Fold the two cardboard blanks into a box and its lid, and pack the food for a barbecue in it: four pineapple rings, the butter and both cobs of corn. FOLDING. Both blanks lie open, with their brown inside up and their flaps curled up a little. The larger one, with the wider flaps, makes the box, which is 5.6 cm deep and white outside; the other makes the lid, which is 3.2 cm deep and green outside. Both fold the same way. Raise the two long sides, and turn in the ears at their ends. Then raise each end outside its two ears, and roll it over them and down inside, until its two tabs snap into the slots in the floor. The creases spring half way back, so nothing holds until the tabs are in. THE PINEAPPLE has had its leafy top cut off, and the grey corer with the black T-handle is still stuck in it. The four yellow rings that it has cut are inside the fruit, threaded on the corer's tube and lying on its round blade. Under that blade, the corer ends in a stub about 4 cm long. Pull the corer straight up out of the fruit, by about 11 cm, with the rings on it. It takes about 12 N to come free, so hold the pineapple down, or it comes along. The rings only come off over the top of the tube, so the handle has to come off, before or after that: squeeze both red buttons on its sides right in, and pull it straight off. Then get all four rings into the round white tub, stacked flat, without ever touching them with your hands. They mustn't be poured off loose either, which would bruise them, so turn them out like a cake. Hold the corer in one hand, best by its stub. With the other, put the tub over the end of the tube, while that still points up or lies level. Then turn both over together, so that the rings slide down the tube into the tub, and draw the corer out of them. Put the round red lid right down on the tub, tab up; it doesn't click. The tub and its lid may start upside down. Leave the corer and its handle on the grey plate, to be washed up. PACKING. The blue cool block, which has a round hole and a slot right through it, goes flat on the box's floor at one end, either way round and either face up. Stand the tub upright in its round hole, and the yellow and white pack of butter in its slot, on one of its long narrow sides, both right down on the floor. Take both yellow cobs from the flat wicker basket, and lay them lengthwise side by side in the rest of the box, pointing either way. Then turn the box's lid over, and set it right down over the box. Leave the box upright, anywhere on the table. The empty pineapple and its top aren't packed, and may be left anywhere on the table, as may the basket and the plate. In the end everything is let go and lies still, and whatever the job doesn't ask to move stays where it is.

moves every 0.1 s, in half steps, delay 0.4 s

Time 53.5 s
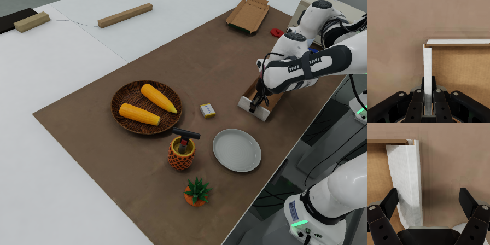C552 R647685484499600499560501580087e744552470 L597686418497600497561504579010e636549333

R499504501 L493532510494502503491
R499504501 L493532510494502503491
R499504501 L493532510494502503491
R499504501 L493532510494502503491
R499504501 L493532510494502503491
R499504501 L493532510494502503491
R497502500 L493532510494502503491
L493532510494504503491
R496500498 L493532510494504503491
R496500498 L493532510494504503491
R496500498 L493532510494504503491
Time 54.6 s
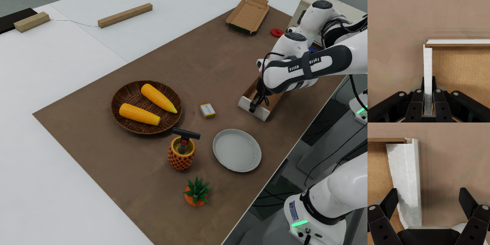C552 R647685485500600500560500580087e744552470 L597686418497600497561504579010e636549333

R493500495500500500474 L493532510494504503491
R489498491500500500474 L493532510494504503491
R486498488500500500460 L494532508494504503491
R485498484500500500460 L494532508494504503491
R485498484503502497460 L494532508494504503491
R485496484506502495460 L493532510494504503491
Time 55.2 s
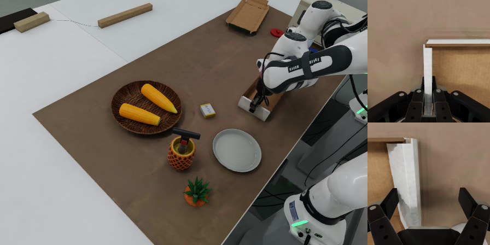C552 R647686485500600500560500580086e744552470 L597686418497600497561504579010e636549333

R491498490510502491463 L494532508494502503491
R499500499510502488477 L494532508491502502491
R501500501507502490488 L493532507491502502491
R499500499505502493490 L494532505491502502491
R500500497503502494490 L494530505491504502491
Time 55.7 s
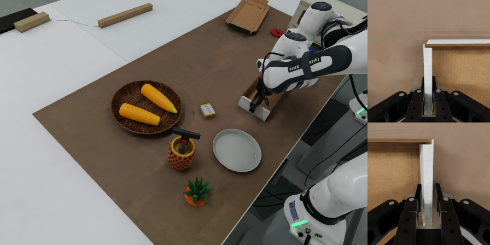C552 R644685481500600502560499580017e743553469 L597686419497600498561504579010e636549333

R500500497502502496490 L494532505493504501491
L494532505493504501491
L494530505493504501491
L494530505493504501491
L494530505493504501491
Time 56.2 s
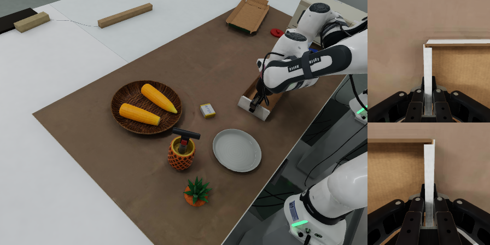C552 R644685482502600505560495580010e741553469 L597686419497600498561504579010e636549333

L494530505493504501491
L494532505493504501491
L494532505493504501491
R500502497 L494530505493504501491
R500502497 L494532505493504501491
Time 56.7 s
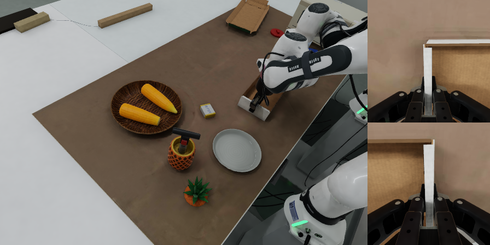C552 R644685482504600506560493580010e741553469 L597686419497600498561504579010e636549333

L497518503496502501491
R500500500 L499504501499500501491
R500500500500500500520 L500504500499500501521
R500502500500500500520 L500506500499500501521
R500500500500500500520 L500506500499500501521
R499498501501498501511 L500504503500500500510
R498466504 L498474507
R498438504 L497446508
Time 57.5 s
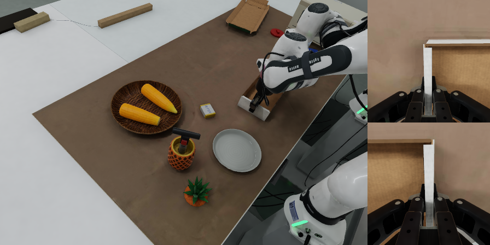C552 R644685482504600506560493579014e740553469 L597686419497600498561504579015e636549333

R500404503 L497412508
R504378502 L498384504
R513386505498492504500 L493388504
R521402508496484504500 L487402501
R537440523491466505500 L466436496500498500500
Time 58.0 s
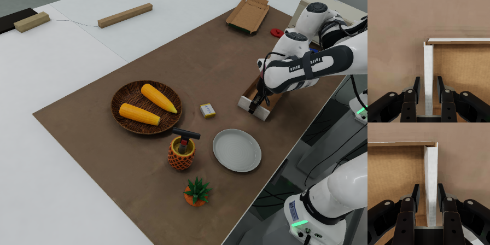C552 R643683482506600506561491579030e741553469 L597684418496600498561504579030e637549331

R549470536490450507500 L447466492500496500500
R561492555488436508500 L410486485500494503506
R568500562487428509500 L382496481501492504506
R569502564487424512500 L348500479502492509511
R571500563487422515500 L322504481504490510506
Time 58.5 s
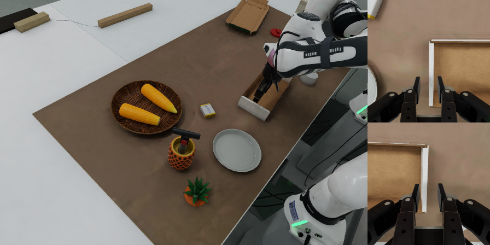C552 R644667484504600508553491584030e750550467 L595668418495600499559504580030e642548322

R570500561488422516500 L308508480504488513510
R570498558486420518500 L301512481504488513505
R568498557488420519500 L298514484502488514510
R567498558488420519500 L298516484501488513505
R564500558489422518500 L295516484501488513510
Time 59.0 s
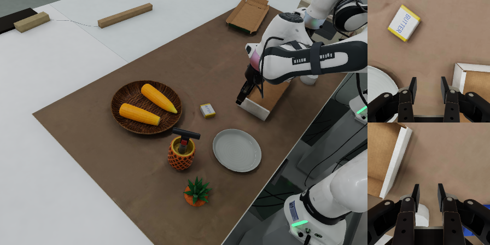C552 R654667497502600503513496599030e758549468 L573666413492600503552502585041e639548323

R561500558489422518500 L293516484501488513505
R561500558491422519500 L291516482501488513510
R558500558491420519500 L291518482502488511505
R558502558491420519500 L293518484505488512510
R557500556489420521500 L291520485505486512505
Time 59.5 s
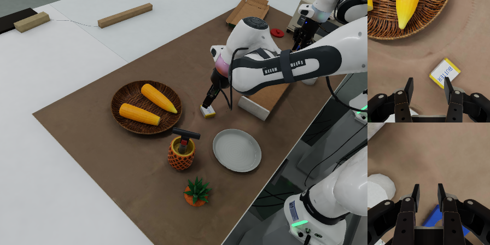C552 R665668508498600496469503595030e765548470 L543667407485599506543501590051e630549330

R558500555489422518500 L302520486504488510509
R560500554488422516500 L314520489502488511500
R553504552488424516500 L343524495502492509506
R544508551489428515500 L367526500501494507500
R529526541491444514500 L406534504
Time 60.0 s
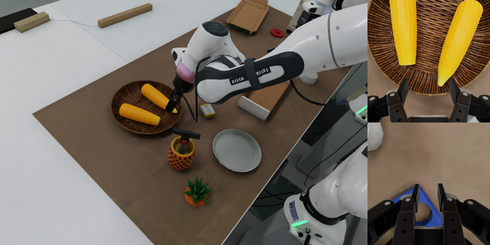C552 R677670523497599489425505566030e768548473 L505668400476597508533500595066e614555340

R517544530494456511500 L437542509
R506558516495472510500 L461536511
R497566508497484508500 L474526510
R491548508500492508500 L478514509
R490530507501496510500 L481508509
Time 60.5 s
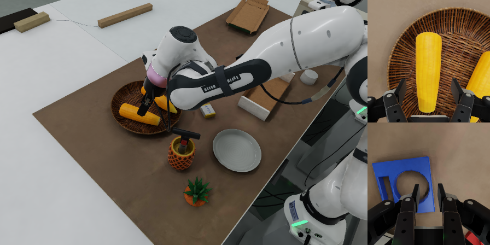C552 R687672532498598482404504529030e768549476 L483671397471595509526499597072e601562346

R490514507501496510500 L483506508
R490502507501498513500 L484508506
R490498507501498513500 L486508505
R490498507501498513500 L489508502
R494500503500498508500 L493504501
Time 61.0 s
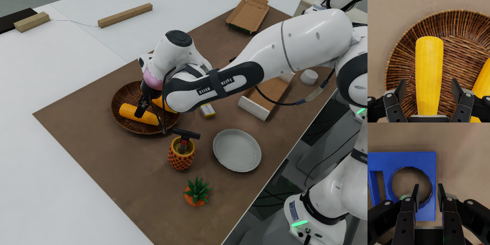C552 R689681533501598479402505521030e760549478 L481674397471595509526499597072e599564348

R499500499500498506500 L496502498
R502502496
R502502496 L502496496
R503500494 L503496497
R502498496 L503498497
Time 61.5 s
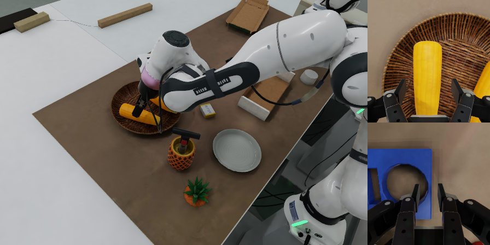C552 R687681534497598480402501520030e760550478 L479675399470595509527500596072e597566349

R502496496 L504498499
R500496497 L504498499
R500496497 L504498499
L504498499
L504498499
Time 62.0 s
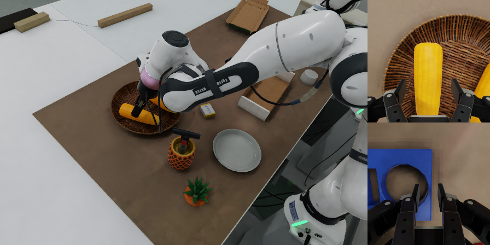C552 R687681534497598480402501519030e760550478 L479675398470595509527500596072e597566349

L504498499
L504498499
L504498499
L504498499
L504498499
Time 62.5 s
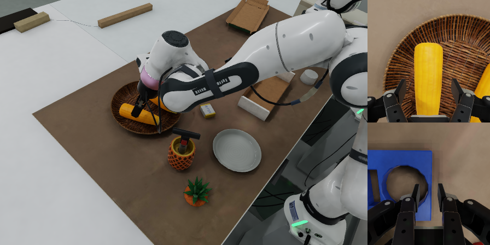C552 R687681534496598480402500519030e761549478 L479675398470595509527500596072e597566349

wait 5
R501512504500504500500 L503514500
R500524508500508500500 L503526500
R500536508500508500500 L503540500
R498548510500506500500 L499550501
R498540510 L494554505
R498530510 L488556508
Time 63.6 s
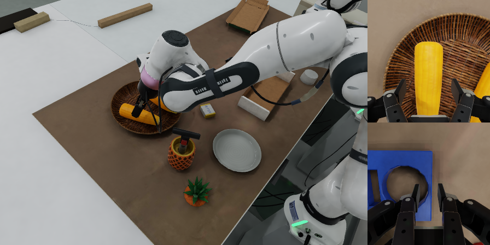C552 R687681533496598479402500519030e761549478 L479675398471595508527500596072e597566349

R497516508 L488542511
R494506508 L487528512
R493504507501498501470 L487512512
R493504507501498501470 L488502514
R493504507501498501471 L488502514503502506460
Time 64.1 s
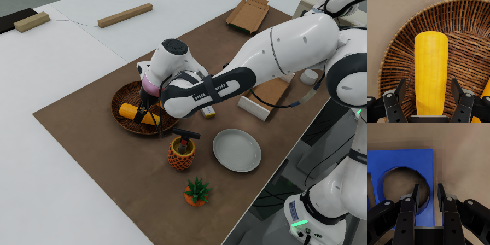C552 R688686534496598479403501523030e758550479 L481682397472596507527500596072e596567350

R494504508501498501486 L488502514503502506460
R495504507501498501491 L488502511503502506460
R495504507501498501491 L488502511503500503460
R495504507501498501491 L490504509503500503460
R495504507 L490504509503500503460
